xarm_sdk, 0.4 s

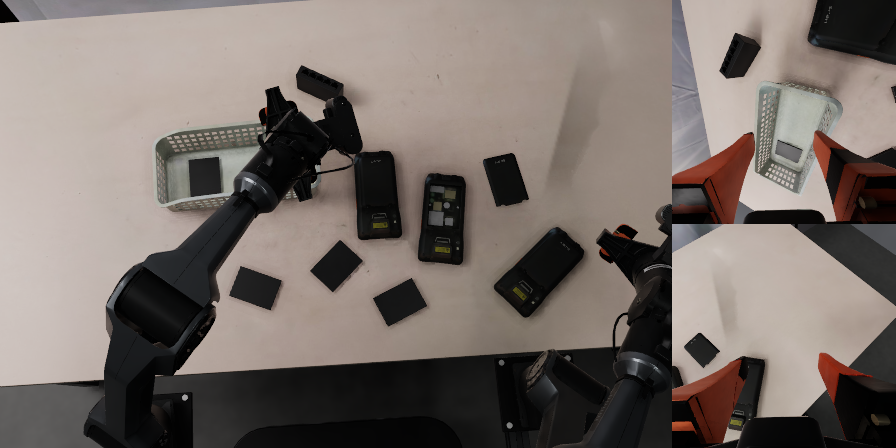R 166 -446 167, 42 -38 -82, -66 -75 0, 85. L 394 53 137, 35 10 -93, -91 -19 -36, 70. Camera 2 17 1105, 26 -3 -96, -10 -99 0
right.set_servo_cartesian([165.9, -446.0, 166.6, 179.7, -34.6, -41.4])
right.set_gripper_position(726)
left.set_servo_cartesian([394.0, 52.7, 136.7, -159.0, 1.5, -77.6])
left.set_gripper_position(597)

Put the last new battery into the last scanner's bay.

right.set_servo_cartesian([165.9, -446.1, 166.6, 179.7, -34.6, -41.4])
right.set_gripper_position(728)
left.set_servo_cartesian([402.1, 134.0, 143.3, -169.4, -8.5, -37.4])
left.set_gripper_position(586)
